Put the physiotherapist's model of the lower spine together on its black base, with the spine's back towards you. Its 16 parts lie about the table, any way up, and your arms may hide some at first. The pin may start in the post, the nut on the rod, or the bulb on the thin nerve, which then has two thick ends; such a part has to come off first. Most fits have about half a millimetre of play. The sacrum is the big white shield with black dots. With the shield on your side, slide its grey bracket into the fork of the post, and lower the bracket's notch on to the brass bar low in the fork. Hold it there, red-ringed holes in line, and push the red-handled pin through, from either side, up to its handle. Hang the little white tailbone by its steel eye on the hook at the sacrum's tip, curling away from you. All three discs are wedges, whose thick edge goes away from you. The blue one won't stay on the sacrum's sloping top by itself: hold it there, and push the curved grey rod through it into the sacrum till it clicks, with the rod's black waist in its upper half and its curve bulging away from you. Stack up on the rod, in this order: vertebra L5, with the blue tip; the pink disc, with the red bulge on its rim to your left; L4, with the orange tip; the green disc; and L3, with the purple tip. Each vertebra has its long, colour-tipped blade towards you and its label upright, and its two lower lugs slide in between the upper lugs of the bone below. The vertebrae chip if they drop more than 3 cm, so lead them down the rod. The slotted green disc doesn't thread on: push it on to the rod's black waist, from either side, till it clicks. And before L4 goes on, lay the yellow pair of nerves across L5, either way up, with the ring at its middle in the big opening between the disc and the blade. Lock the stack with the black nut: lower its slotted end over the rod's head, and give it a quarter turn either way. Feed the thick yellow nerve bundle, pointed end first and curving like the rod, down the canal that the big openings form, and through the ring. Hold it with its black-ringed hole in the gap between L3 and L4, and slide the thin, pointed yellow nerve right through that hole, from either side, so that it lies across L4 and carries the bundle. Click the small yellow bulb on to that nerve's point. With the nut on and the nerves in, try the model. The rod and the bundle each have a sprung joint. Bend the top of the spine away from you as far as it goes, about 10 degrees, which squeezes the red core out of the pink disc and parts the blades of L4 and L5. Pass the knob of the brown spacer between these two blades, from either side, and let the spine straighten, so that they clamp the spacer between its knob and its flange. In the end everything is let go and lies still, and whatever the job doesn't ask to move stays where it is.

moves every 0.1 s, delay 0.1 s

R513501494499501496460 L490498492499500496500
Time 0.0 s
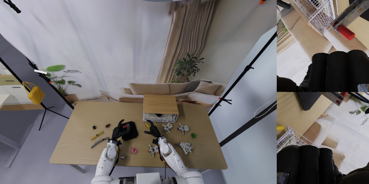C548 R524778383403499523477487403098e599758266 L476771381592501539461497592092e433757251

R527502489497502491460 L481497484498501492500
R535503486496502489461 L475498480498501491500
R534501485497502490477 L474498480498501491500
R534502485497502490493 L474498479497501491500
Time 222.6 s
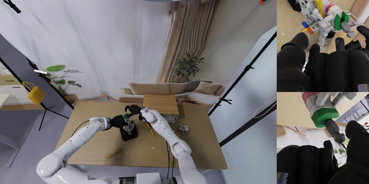C548 R481741401418550472531496405045e582735321 L474738372524597503581478554017e393686284

hold
R514507500501501495480 L498498501497497498500
R527513499502501490480 L497496503493493495500
R533517498503501487493 L495496504492491495500
R531517497502501487500 L494496504493491495500
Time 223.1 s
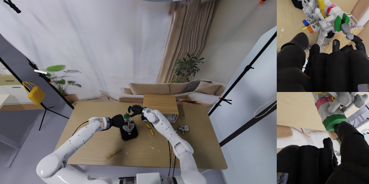C548 R490744402424560474529496404026e586734321 L473737372530596497576478562017e393686283

R531517497502501487500 L494495504493492495500
R518510498502500492500 L496497503496495497500
R518510498502500492500 L496497503496495497500
R526515497502501489500 L496496503493493495500
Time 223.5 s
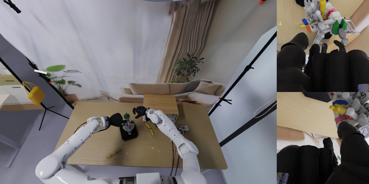C548 R500749401433570477527495404026e593733320 L472735373536593493568479570017e392687282

R533518497502501487500 L495496504492492495500
R519511497501500492500 L496498503496495498500
R518511497501500492500 L496498503496495497500
R525514498502500489500 L496496503493493495500
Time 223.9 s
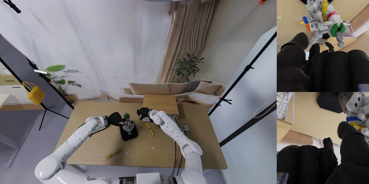C548 R510754401443580480525494403026e599731318 L471734374544589488560481578017e392687281

R532517498502501487500 L494496504492491495500
R519510498501501492500 L496498503496495498500
R518510497501500493500 L497498502496495497500
R526514497502500489500 L497496503493493495500
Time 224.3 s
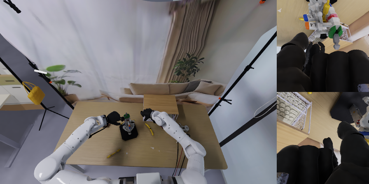C548 R520759401454587483523494403026e604730316 L469733375551585485551484585017e392687280

R533518497502501487500 L495496503492492495500
R518512497501500492500 L496497502496495498500
R518512497501500492500 L496497502496495497500
R526515497501501489500 L497496503493493495500
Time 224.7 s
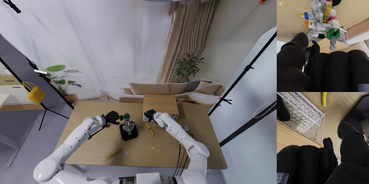C548 R531764401467593487521494402026e608728315 L468731376557580483542489590017e392687280

R533518497501501487500 L496496503492492495500
R519512497501500492500 L497497502496495497500
R518512497501500492500 L497496502496495497500
R525515497502500489500 L497495503494493495500
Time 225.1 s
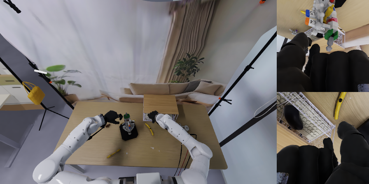C548 R541769401480598490518494402026e612727313 L466730377564574482533495594017e391687279

R532519496501501487500 L496495503493493495500
R519513496500500492500 L498497501496496497500
R518513496500500493500 L497496502496495497500
R526515497502501489500 L497495503493493495500
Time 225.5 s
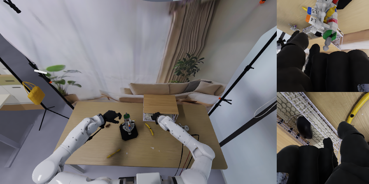C548 R551774401494600493516494402026e614726311 L465729378571568482524501597017e391687278

R533519496502501487500 L497495502492492495500
R518513496500500493500 L498496501496495497500
R518513496500500492500 L498496501496496497500
R526516498501501489500 L498495502493494495500
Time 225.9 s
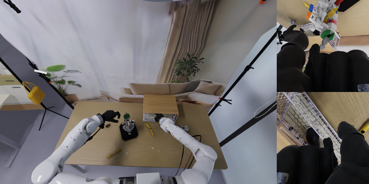C548 R561778400508600496514495401026e617725309 L464728379577562483515508598017e391687277

R533520496501501487500 L496495503492492495500
R521514496500501492500 L497496503496495497500
R520514496500501492500 L498496502496495497500
R527516498501501489500 L497495502494493495500
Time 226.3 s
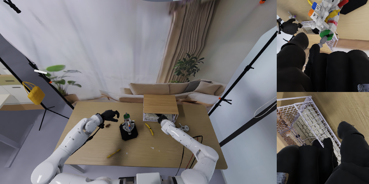C548 R571783400521598499512496401026e619725307 L462726380582555485507516598017e391687276

R534521496501501487500 L496495502493493495500
R521514496500501492500 L498496501496496497500
R520514496500501493500 L498496501496495497500
R527515498502501489500 L497495502493493495500
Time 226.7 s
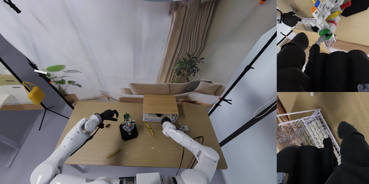C548 R581788400534594501510498401026e620726306 L461725381587549489499524597017e390687275

R534521495501501487500 L498494502492493495500
R520515495500500492500 L499496502496496497500
R520513496500501493500 L498496502496496497500
R523513498501501491500 L497496502494494496500
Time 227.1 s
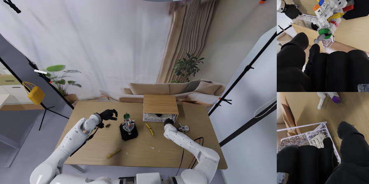C548 R591793400547588504509499400026e620726304 L460724381590542492493533594017e390687275

R524516497500501491500 L497496502495494496500
R518513497500500493500 L498496502496496497500
R511509498500500495500 L499497501498497498500
R509509498500500496500 L500497501498498498500
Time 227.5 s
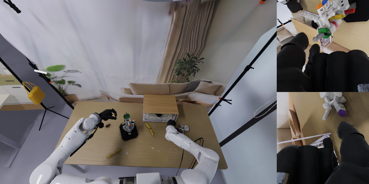C548 R600797399556583504508500400026e620727304 L459723382593537496488539591017e390687275

R508508498500500496500 L500497501498498498500
R508507498500500496500 L500498501498498499500
R506506498 L499498501498498499500
R506506498500500497500 L500497500
